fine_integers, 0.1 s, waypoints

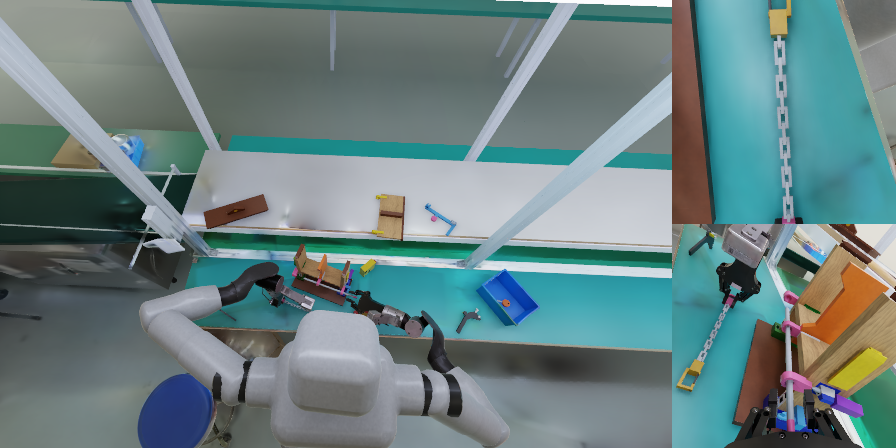R 301 -53 110, 42 87 -25, 83 -26 49, 25. L 294 232 19, -2 -2 -100, -95 31 1, 12. Camera 12 8 1196, 49 1 -87, 6 -100 2
30075,-5262,11044,-15124,-16498,-16563,2457,29396,23161,1894,18267,-25228,124,1153

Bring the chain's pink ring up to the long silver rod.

30000,-5249,11035,-14956,-16507,-16645,2590,29607,23143,4128,18345,-25249,77,0
